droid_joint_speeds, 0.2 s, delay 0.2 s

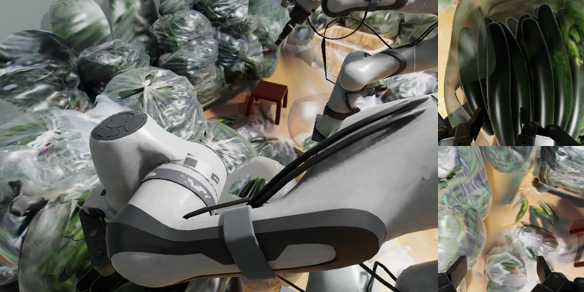R joints -5 -64 -7 -162 -2 127 -10, 351 -534 900, 49 0 -87, 0 -100 0, 88. L joints 15 -33 -13 -149 -3 117 -52, 373 499 797, 2 9 -100, 83 -56 -3, 51. Camera 166 634 1332, 28 -66 -70, -92 -38 0

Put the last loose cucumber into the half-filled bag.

[0.00, 0.00, 0.00, 0.00, 0.00, 0.00, 0.00, 0.00, 0.00, 0.00, 0.01, 0.00, 0.00, -0.01, 0.02, 0.41]
